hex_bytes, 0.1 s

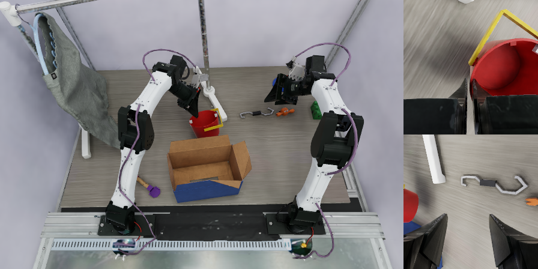R 278 810 636, -55 70 46, 82 54 16, 57. L -36 846 599, 65 76 -6, 55 -52 -65, 4. Camera 950, -1 86 51, 100 2 0

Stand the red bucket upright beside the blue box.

82188280E76C79F7774FF7F07CD81786F7E78BFFFF
